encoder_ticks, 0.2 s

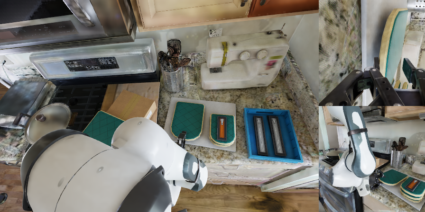R joints -24 19 -2 -155 164 121 -88, 471 -183 41, 89 -19 -42, 42 -7 91, 42. Camera 142 -205 847, 53 16 -83, 7 -99 -15
1770,2267,2025,287,3919,3425,1046,42

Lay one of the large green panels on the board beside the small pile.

1764,2173,2016,248,3870,3529,1062,44
